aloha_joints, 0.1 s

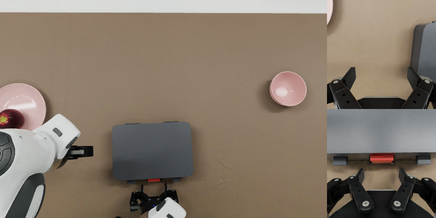R joints -36 -34 99 -141 28 155 42, 319 19 23, 42 2 -91, 3 -100 0, 72. L joints 2 -17 -24 -135 -8 119 -17, 433 252 152, 0 0 -100, 4 -100 0, 88. Camera 439 7 869, 16 -2 -99, -1 -100 2
[0.033, -0.298, -0.423, -2.349, -0.132, 2.084, -0.294, 1.00, -0.629, -0.597, 1.720, -2.465, 0.496, 2.705, 0.727, 0.82]

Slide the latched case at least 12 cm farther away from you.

[0.034, -0.290, -0.424, -2.343, -0.131, 2.087, -0.297, 1.00, -0.697, -0.589, 1.751, -2.441, 0.487, 2.712, 0.704, 0.82]
